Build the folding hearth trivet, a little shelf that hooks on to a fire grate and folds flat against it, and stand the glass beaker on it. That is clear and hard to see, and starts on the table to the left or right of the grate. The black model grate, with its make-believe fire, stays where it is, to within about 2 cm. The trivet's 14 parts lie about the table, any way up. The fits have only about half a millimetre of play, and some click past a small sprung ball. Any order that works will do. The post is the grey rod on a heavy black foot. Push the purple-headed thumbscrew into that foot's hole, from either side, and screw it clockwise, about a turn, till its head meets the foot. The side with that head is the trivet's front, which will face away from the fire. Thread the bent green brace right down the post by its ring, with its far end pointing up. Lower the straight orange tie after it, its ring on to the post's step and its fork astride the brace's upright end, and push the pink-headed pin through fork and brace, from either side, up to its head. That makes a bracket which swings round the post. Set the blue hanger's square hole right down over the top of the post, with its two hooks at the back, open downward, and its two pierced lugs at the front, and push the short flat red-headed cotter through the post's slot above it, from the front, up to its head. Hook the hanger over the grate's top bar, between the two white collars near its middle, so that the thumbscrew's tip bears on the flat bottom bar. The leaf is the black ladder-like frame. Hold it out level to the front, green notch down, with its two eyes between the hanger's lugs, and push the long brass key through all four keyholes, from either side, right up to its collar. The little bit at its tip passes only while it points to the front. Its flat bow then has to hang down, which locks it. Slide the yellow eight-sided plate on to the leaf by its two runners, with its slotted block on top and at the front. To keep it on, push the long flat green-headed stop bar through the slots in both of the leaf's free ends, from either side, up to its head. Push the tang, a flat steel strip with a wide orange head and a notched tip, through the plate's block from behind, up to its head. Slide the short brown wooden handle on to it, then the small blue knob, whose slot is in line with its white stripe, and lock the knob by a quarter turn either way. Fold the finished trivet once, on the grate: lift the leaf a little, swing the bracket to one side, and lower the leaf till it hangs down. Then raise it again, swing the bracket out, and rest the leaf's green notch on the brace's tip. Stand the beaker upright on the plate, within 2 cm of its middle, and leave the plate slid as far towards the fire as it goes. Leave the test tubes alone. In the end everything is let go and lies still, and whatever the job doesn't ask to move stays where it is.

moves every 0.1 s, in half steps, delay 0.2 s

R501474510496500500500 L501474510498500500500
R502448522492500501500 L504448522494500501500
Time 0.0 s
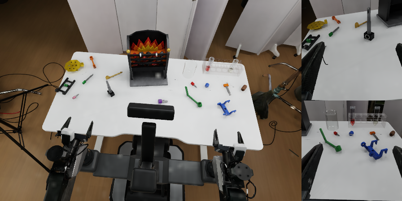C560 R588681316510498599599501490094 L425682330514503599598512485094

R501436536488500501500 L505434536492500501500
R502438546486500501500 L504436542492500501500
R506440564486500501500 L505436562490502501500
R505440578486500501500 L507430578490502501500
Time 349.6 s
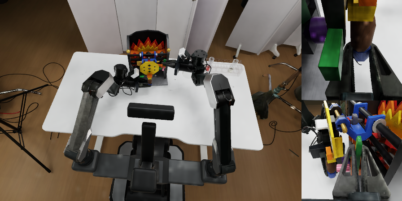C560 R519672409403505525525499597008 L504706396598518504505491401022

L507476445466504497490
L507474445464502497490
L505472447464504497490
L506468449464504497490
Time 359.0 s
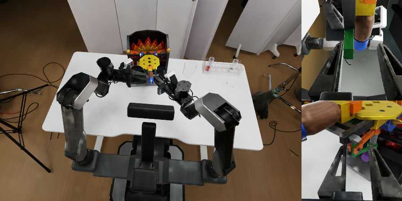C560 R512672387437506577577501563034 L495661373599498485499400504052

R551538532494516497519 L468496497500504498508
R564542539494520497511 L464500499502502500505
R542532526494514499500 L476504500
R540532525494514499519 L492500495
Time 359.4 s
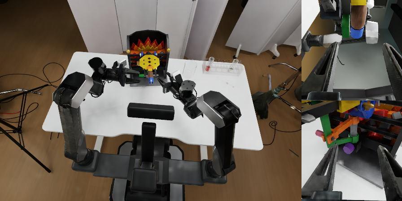C560 R522678392445509583584501555054 L489661374599498486498400505059

R549532530496516498519 L499496492
R561542537494518499510 L501496492
R542534526494514499500 L501496492
R542532526494514499519 L503496490
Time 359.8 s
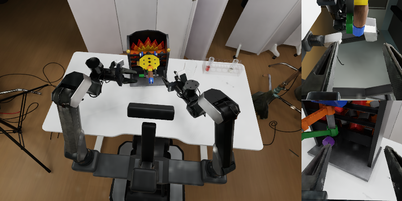C560 R531683398453512588588502547072 L487661375599498486499400505060

R549532532496516498519 L503496492
R564538541494520499511 L501498494
R543528528496514498500 L502498496
R541524527496512498500
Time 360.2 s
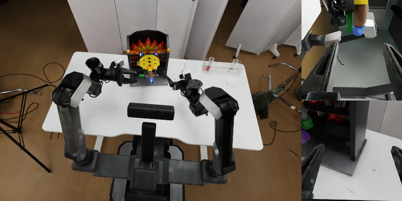C560 R540690403463516592593502537091 L487661374599498486499400505060

R547530532496516498500
R562538539494520499500
R542530526496514498500
R541528527496512498500
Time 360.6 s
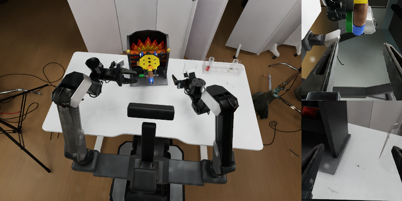C560 R550695409474519595596502527091 L487661374599498485499400505060

R545530530496514498500
R551532532496516498500
R542530526496514498500
R524518516496508498500
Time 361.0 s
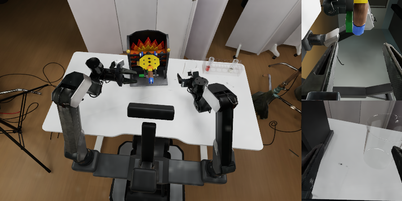C560 R558700413481521596598501519091 L487661374599498485499400505060

R519514514498506500500
R519512514498506500500
R521516514498508500500
R517514513498506498500
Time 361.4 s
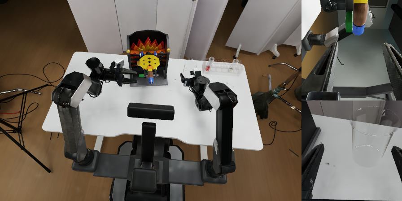C560 R563703416486523596599501514091 L487661374599498485499400504060

R513512511
R513510511498504500500
R515510511498506500500
R513510509
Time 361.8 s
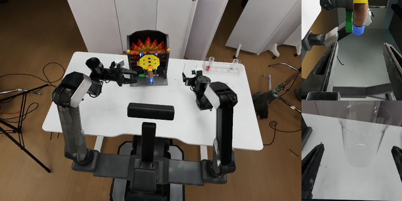C560 R565704418489524597599500511091 L487661374599498485499400504060

R509508507
R505506506
R502502504
R500504502
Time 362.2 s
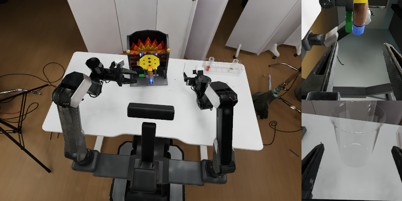C560 R567705419491524597600500510091 L487661374599498485499400504060

R500504502
R500504502
hold
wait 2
R491506517
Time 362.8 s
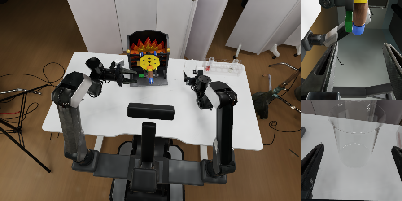C560 R567705419491524597600500509091 L487661374599498485499400504060

R483512534
R486514541
R489512537
R497508530
R498504520
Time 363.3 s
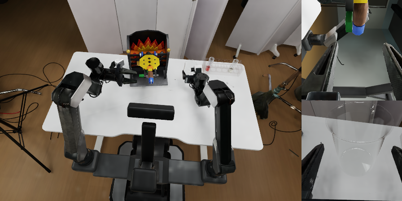C560 R565707426491524597600500509091 L487661374599498485499400504060

R497504516
R497502516
R497504516
R497504514
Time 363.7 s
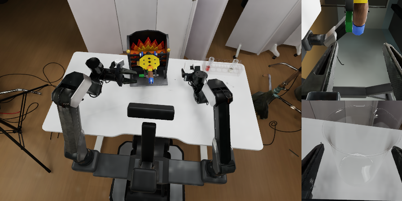C560 R565708429491524597600500509091 L487661374599498485499400504060

R499504514
R499504514
R499502510
R500502504
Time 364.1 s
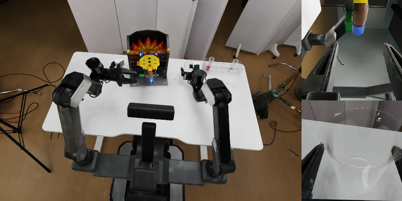C560 R565709432491524597600500509091 L487661374599498485499400504060

hold
R500500500500500500460
R500500500500500500460
R500500500500500500460
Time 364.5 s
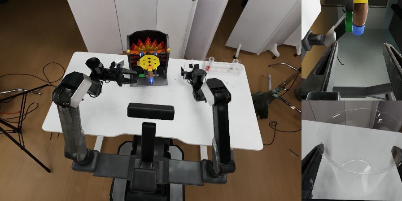C560 R565709433491524597600500509075 L487661374599498485499400504060

R500500500500500500460
R500500500500500500460
R500500500500500500460
hold
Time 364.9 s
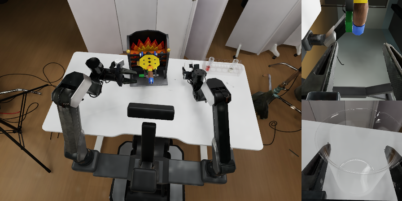C560 R565709433491524597600500509072 L487661374599498485499400504060

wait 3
R501468506502498498490
R501436512
R504402520500492500490
R502368528504488502490
R504354522508490501490
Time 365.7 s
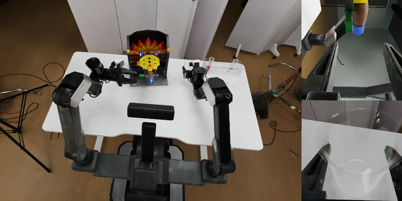C560 R564704434488529595599500513072 L487661374599498485499400504060

R497358512506490501490
R484362499504486500490
R477362492504486500490
R468364481506486501490
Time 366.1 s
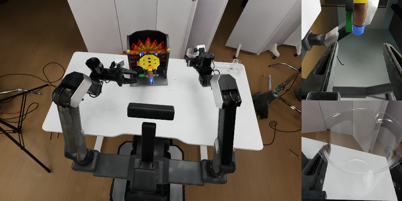C560 R563680437480528594598501521072 L487661374599498485499400504060

R457368472506484501490
R442380461504482500490
R432386456504482500490
R421400451502482502490
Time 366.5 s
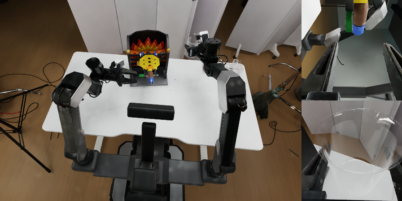C560 R555656432469528591595501532072 L487661374599498485499400504060

R413410447502482504490
R415434451502484502490
R422452459504486502490
R428464462502488500490
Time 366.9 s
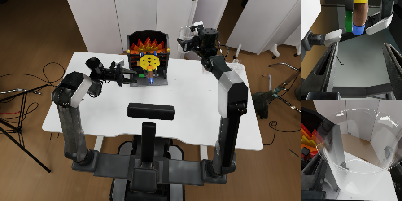C560 R542643424460528587591502541072 L487661374599498485499400504060

R454476476500494500490
R450480476502492502490
R439488473502492500490
R425492467500490500490
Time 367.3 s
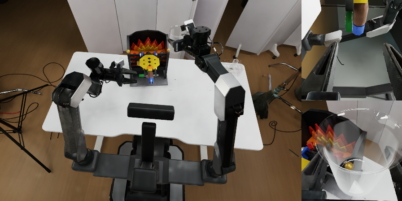C560 R530639418455528585589503546072 L487661374599498485499400504060

R444490475500492500490
R448492477500492500490
R442494475500492500490
R423500469500490500490
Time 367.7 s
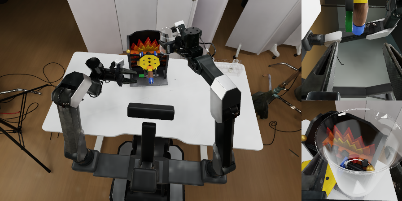C560 R520637413451528582586503551072 L487661374599498485499400504060

R444500475500492500490
R450500476500494502490
R454500480502496502490
R450498476502494502490
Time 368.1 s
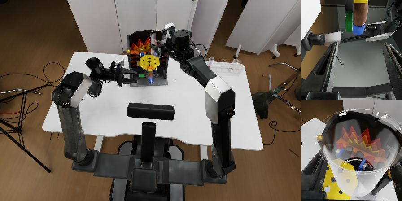C560 R510638409447529580584503554072 L487661374599498485499400504060

R454502478502494500490
R469500485
R479506490
R487508493
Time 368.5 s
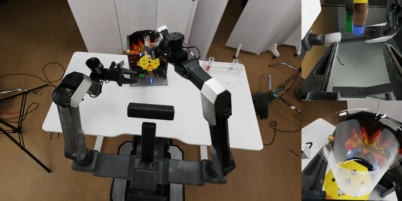C560 R502639406445528579583503556072 L487661374599498485499400504060

R493516493
R493516493500498500490
R493510491
R495506490
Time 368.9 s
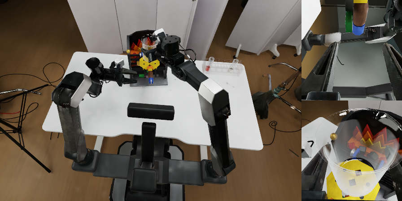C560 R501643406445529578582503557072 L487661374599498485499400504060

R495504490
R495502492
R497496494
R497492494
